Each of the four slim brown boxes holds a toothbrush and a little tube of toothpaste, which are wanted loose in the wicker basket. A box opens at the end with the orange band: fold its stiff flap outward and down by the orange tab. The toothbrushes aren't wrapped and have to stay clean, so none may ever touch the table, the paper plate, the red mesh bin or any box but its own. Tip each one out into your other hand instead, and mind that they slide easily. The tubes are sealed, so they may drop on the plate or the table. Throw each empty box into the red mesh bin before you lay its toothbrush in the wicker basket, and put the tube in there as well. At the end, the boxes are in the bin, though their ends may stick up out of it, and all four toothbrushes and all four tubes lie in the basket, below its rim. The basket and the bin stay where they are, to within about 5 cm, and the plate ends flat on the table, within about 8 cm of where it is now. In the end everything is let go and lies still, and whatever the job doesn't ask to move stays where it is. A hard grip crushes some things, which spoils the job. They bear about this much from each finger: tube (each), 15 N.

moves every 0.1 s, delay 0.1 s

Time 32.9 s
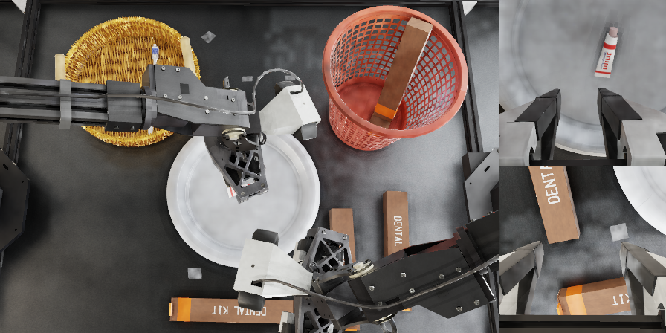C574 R512675249472596503518503598057 L494684299498600502537502407027

R485510485504489507500 L514531490499508498500
R491502494502494505500 L509526495500503498500
R495498500501497503500 L506519498
R497498501 L503517498
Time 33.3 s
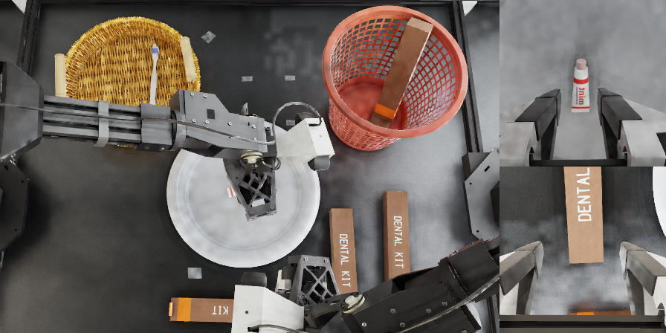C574 R508680243466594503506499600057 L498695296499600500528500404027

R497498501 L501513498
R497498501 L501510498
R498499501 L500505497
L501502497
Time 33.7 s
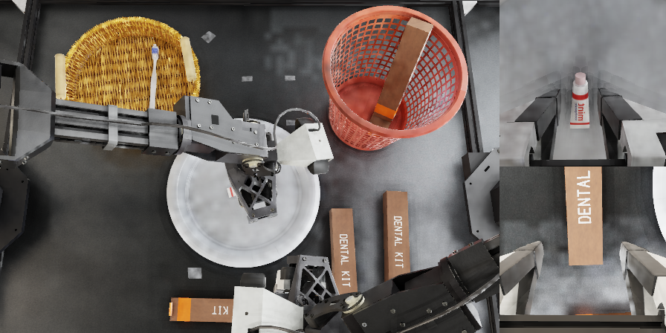C574 R508679243465594503505499600057 L499699296499600500528500404027

L501500497
L501500497
L501500497
L501500497
L500500498
L500500498
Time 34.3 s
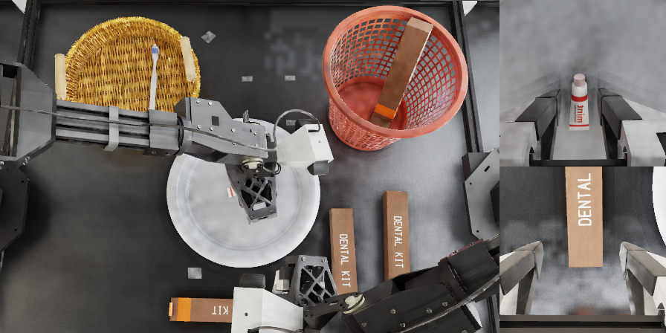C574 R507679243465594503504499600057 L499699295500600500527500404027

hold
hold
hold
R492511502 L501499500500500500481
R485523503500499500500 L501499500500500500481
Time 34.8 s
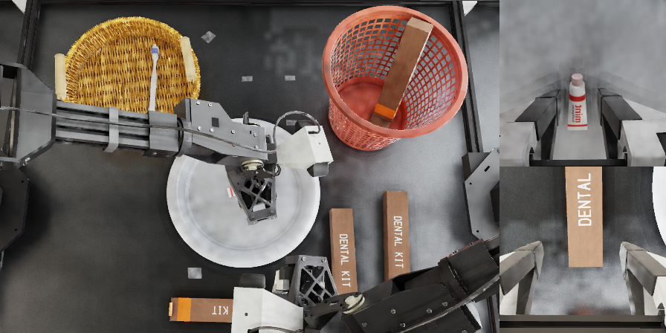C574 R507679243465594502504499600057 L499700295500600500527500404023

R478539503 L500499500500500500490
R475547504500499500500
R479540502
R486530501
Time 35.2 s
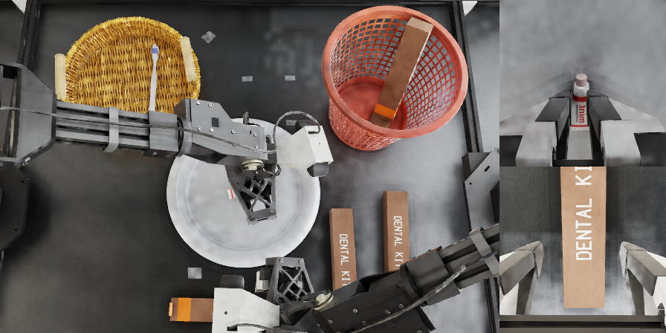C574 R500692244465594502502499600057 L499700295499600500527501404010

R492516500 L499485501
R496507500 L498471502
R498502500 L487455515500497499500
L478445528500495497500
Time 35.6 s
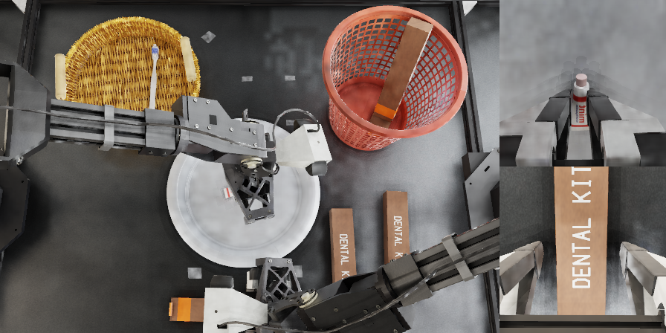C574 R498697244465594502502499600057 L497695295498600500527501404010

L463455544500491498500
L453469553500489499500
L448482556500487500500
L447488554500486500500
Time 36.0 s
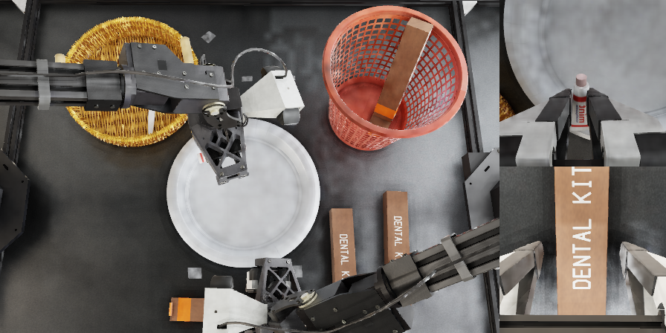C574 R498698244465594502501499600057 L484681309500600500535500406010

L447494553500485500500
L447498553499484501500
L447500552499483501500
L447501552500483500500
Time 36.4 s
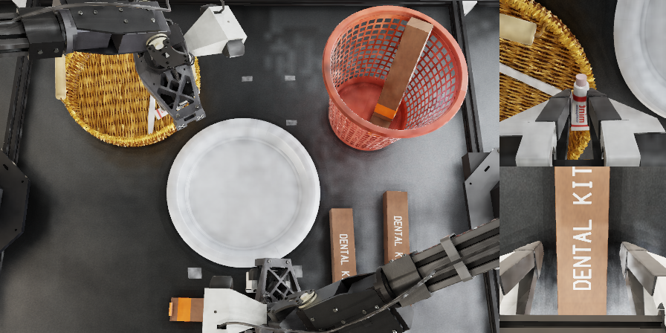C574 R498698244465594502501499600057 L466679327499600500551500414010

L447504551500482499500
L448507551500482499500
L463531536500487500500
L478555519500492500500
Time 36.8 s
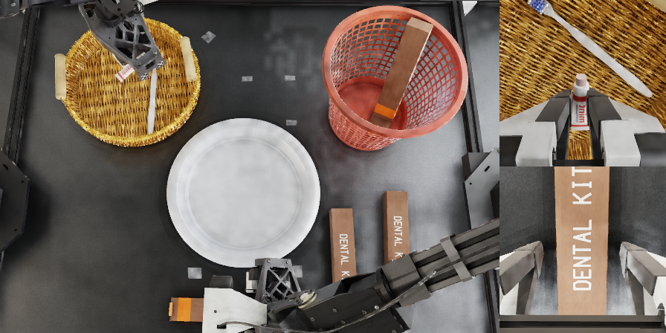C574 R498698244465594502502499600057 L449680345500600500568500427010

L492555504
L497543500
L497524499
L497513499
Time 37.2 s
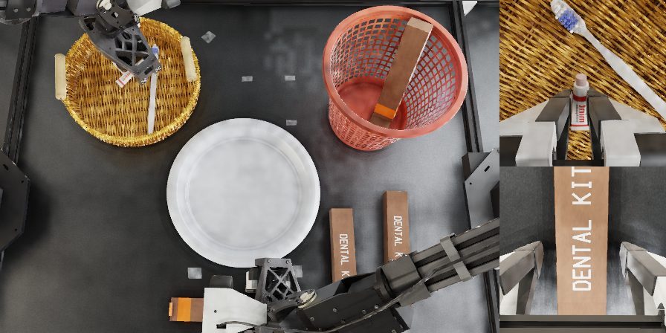C574 R498698244465594502502499600057 L446695348501600501571500430010

L496507499
L496506499
L496506499
L497505499
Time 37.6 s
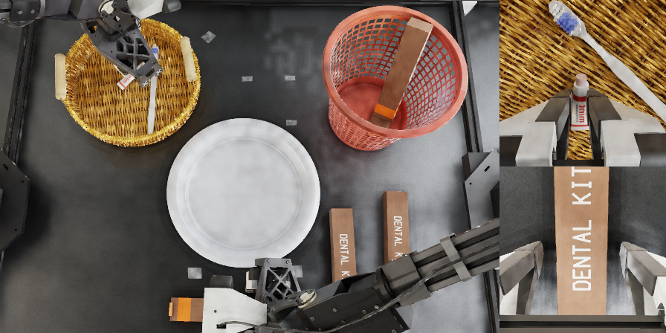C574 R498698244465594502502499600057 L446697348500600500571500430010

L497503500
hold
hold
hold
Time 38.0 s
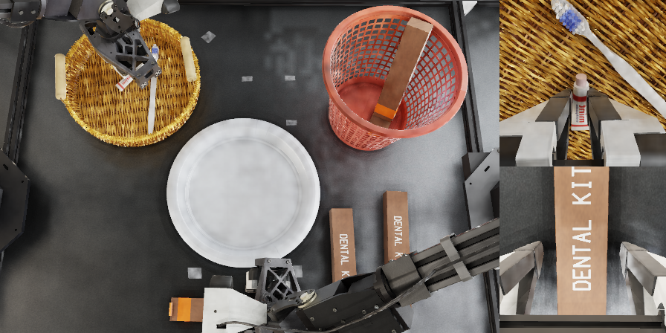C574 R498698244465594502502499600057 L445698348500600500571500430010

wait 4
R500500500500500500460 L500499500500500500518
R500500499500500500460 L500498500500500500518
R500500500500500500460 L500497500500500500511
R500500500500500500466 L500496500
